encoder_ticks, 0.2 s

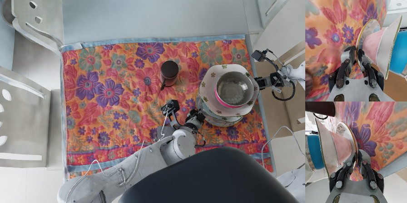R joints -73 -23 57 -54 33 -42 69, 323 -444 37, 27 75 -61, 5 -64 -77, 5. L joints 39 -94 9 -76 -47 26 25, 303 -244 35, 41 -66 -63, 8 -66 74, 5. Camera 195 4 1035, 22 -10 -97, -42 -91 0
1217,1792,2692,1433,2424,1565,2832,5,2491,982,2152,1187,1513,2343,2332,5

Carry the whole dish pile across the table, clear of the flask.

1196,1830,2701,1387,2452,1580,2824,0,2478,995,2138,1140,1503,2370,2346,0
